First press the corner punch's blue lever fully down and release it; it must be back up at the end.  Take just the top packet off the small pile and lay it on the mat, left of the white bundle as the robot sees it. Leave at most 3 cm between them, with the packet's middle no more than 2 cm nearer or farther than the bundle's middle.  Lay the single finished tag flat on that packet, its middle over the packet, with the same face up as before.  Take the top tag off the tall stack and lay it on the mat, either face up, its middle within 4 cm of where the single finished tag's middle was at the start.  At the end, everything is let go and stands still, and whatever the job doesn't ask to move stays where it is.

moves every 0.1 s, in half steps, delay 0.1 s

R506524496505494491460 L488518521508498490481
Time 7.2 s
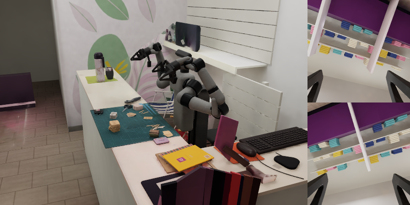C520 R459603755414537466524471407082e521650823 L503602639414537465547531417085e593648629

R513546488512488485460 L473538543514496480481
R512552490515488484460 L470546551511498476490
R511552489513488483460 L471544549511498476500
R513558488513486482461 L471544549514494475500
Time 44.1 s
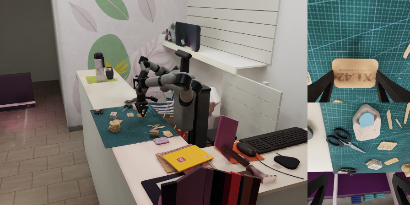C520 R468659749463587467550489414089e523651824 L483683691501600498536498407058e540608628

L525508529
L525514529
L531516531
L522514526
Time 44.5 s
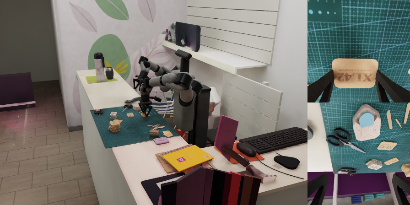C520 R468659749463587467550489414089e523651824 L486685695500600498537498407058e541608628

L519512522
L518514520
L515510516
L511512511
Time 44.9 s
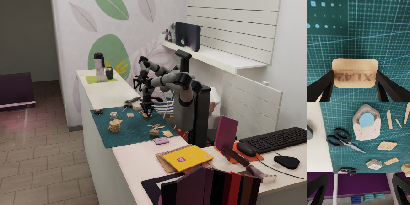C520 R468659749463587467550489414089e523651824 L489687698500600498537498407058e540608629

L506516507
L504518506
L502518505
L503514503
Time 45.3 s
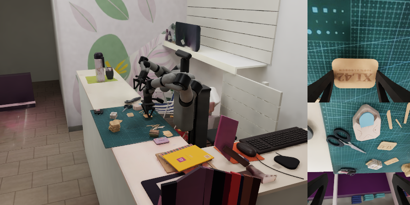C520 R468659749463587467550489414089e523651824 L489689698500600499537499407058e539608629

L503508503
L501504503
L501504503
L501504503
L501504503
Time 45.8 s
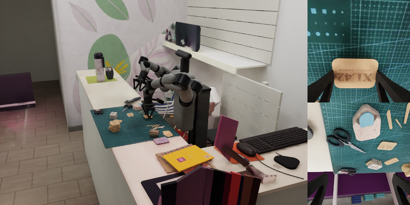C520 R468659749463587467550489414089e523651824 L490689699500600499536499407058e539608629

L502502501
hold
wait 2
L502506501
L502512501
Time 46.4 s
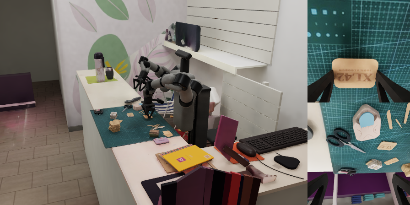C520 R468659749463587467550489414089e523651824 L490690699499600500536500407058e538609629

L504516501
L501512503
L501506503501500498514
L500502500500500500509
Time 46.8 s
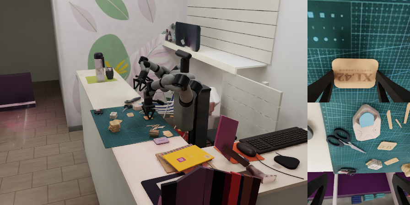C520 R468659749463587467550489414089e523651824 L490692699500600499536499407061e538609629

L500500500502500501505
hold
hold
hold
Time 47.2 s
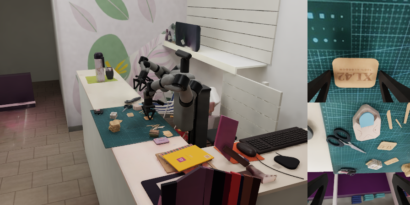C520 R468659749463587467550489414089e523651824 L490692699500600500536500407067e540609629

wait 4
L500476500
L500450500
L496420471494496515524
L490404443490492533524
L493398429491490540514e624556455
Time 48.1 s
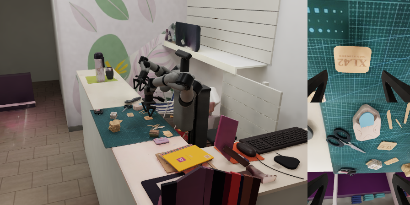C520 R468659749463587467550489414089e523651824 L490680694491600498538502408088e548610626

L495400430492490538500e615588462
L496444454496490522500
L498484482500494506500
L500500496
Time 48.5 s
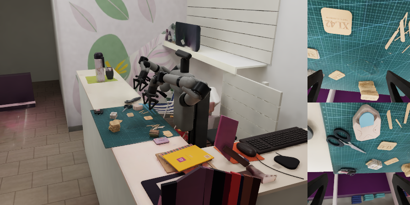C520 R468659749463587467550489414089e523651824 L489667686473596495541507409089e564618621

hold
hold
hold
hold
hold
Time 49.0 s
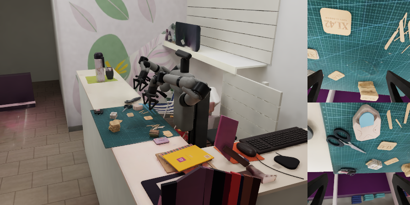C520 R468659749463587467550489414089e523651824 L489668686474596495542506409089e564618621

hold
hold
hold
hold
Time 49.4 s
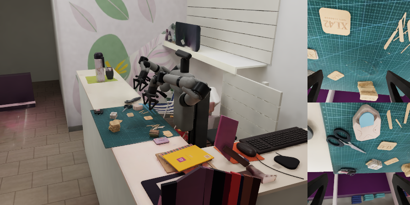C520 R468659749463587467550489414089e523651824 L489668686474596494542506409089e564618621

hold
hold
hold
hold
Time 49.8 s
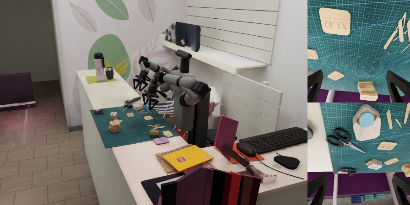C520 R468659749463587467550489414089e523651824 L489668685474596494542506409089e564618621

hold
hold
hold
hold
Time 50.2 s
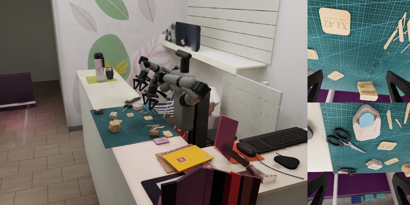C520 R468659749463587467550489414089e523651824 L489668685474596494542506409089e564618621

done
